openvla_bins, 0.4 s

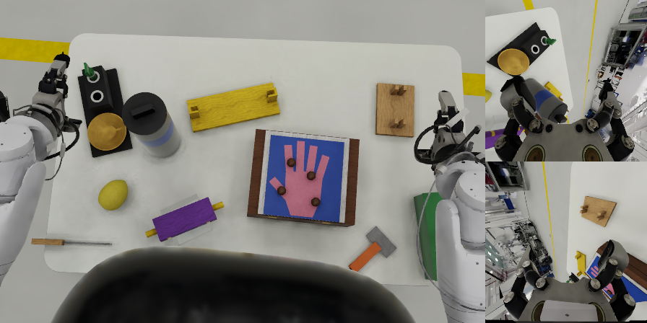R 368 -78 891, 6 -63 78, 2 78 63, 123. L -336 -141 889, 5 -58 81, 16 -80 -58, 123. Camera 1092, 0 -20 -98

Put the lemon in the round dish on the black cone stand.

137 139 125 74 131 130 255 124 136 128 72 111 130 255
